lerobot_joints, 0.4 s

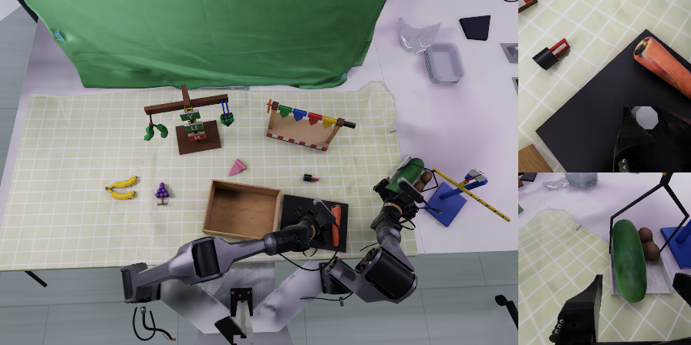R joints -44 85 -22 -3 -27 4, 255 -526 81, 59 -55 -59, -71 -70 -6, 94. L joints -80 133 -105 23 37 -37, 167 -251 29, 30 -43 -85, -82 -57 0, 33. Camera 22 1 1045, 30 -7 -95, -4 -100 6
{"right_j1.pos": -43.7, "right_j2.pos": 84.6, "right_j3.pos": -21.6, "right_j4.pos": -2.6, "right_j5.pos": -27.0, "right_j6.pos": 4.4, "right_grip.pos": 96, "left_j1.pos": -79.9, "left_j2.pos": 132.7, "left_j3.pos": -104.6, "left_j4.pos": 23.3, "left_j5.pos": 37.2, "left_j6.pos": -36.9, "left_grip.pos": 33}

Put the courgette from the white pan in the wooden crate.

{"right_j1.pos": -43.7, "right_j2.pos": 84.6, "right_j3.pos": -21.6, "right_j4.pos": -2.6, "right_j5.pos": -27.0, "right_j6.pos": 4.4, "right_grip.pos": 95, "left_j1.pos": -79.8, "left_j2.pos": 132.6, "left_j3.pos": -104.4, "left_j4.pos": 23.4, "left_j5.pos": 36.4, "left_j6.pos": -37.1, "left_grip.pos": 51}
